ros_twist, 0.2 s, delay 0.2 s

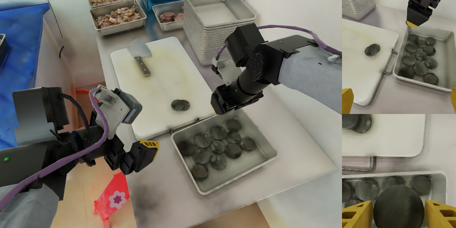R 391 -61 136, 31 14 -94, 44 -90 1, 47. L 254 158 218, 57 -67 -48, -75 -66 2, 93. Camera 27 81 593, 58 3 -81, 3 -100 -1

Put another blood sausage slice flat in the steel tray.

right_twist: {linear: {x: -0.145, y: -0.105, z: -0.099}, angular: {x: 0.02, y: -0.05, z: -0.05}}
right_gripper: {position: 0.042}
left_twist: {linear: {x: 0.000, y: 0.000, z: 0.000}, angular: {x: 0.00, y: 0.00, z: 0.00}}
left_gripper: {position: 0.093}
